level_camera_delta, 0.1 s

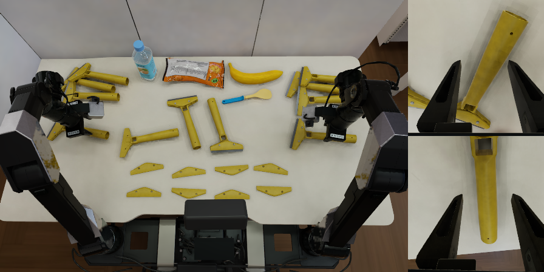R 363 802 322, -1 100 2, 20 -2 98, 51. L -388 803 350, 16 98 13, 17 10 -98, 51. Camera 857, -2 93 36, 100 2 0

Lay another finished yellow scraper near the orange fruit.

R475489504509520504501 L577495495501463501501
